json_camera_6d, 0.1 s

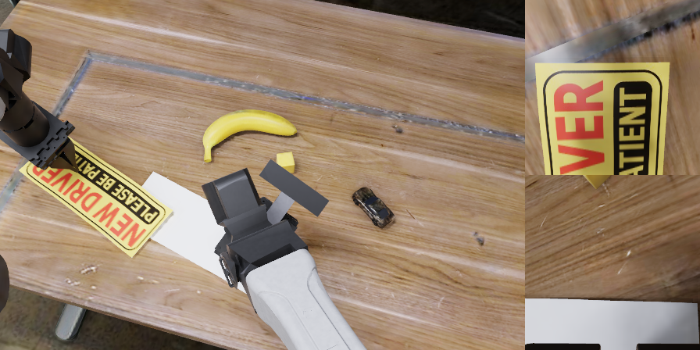R -33 117 759, 2 -4 100, 82 58 1, 0. L -308 -13 825, -1 34 94, 58 -76 28, 0. Camera 750, 0 -50 -86
{"right": {"position": [-0.033, 0.117, 0.759], "rotation": [0.577, -0.815, -0.044, 0.816, 0.578, 0.010], "gripper": 0.000}, "left": {"position": [-0.308, -0.013, 0.825], "rotation": [-0.815, -0.547, 0.192, 0.579, -0.764, 0.284], "gripper": 0.000}}

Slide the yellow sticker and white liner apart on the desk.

{"right": {"position": [-0.033, 0.111, 0.756], "rotation": [0.578, -0.814, -0.052, 0.816, 0.578, 0.024], "gripper": 0.000}, "left": {"position": [-0.307, -0.010, 0.827], "rotation": [-0.814, -0.544, 0.202, 0.581, -0.762, 0.286], "gripper": 0.000}}
